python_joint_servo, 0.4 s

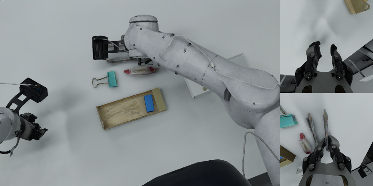R joints -13 -81 1 -43 -41 -28 54, 588 -85 44, 29 9 -95, 92 -30 25, 7. L joints 6 -35 2 -89 1 -18 -67, 422 248 127, -3 -25 -97, -76 -63 18, 30. Camera 196 28 1259, 19 -7 -98, -35 -94 0
right.servo_j([-0.223, -1.411, 0.023, -0.751, -0.711, -0.484, 0.938])
right.gripper.move(0.007)
left.servo_j([0.111, -0.619, 0.026, -1.557, 0.020, -0.309, -1.177])
left.gripper.move(0.030)

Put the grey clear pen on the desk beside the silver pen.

right.servo_j([-0.272, -1.497, 0.040, -0.576, -0.796, -0.528, 0.846])
right.gripper.move(0.000)
left.servo_j([0.107, -0.622, 0.033, -1.555, 0.020, -0.306, -1.176])
left.gripper.move(0.029)
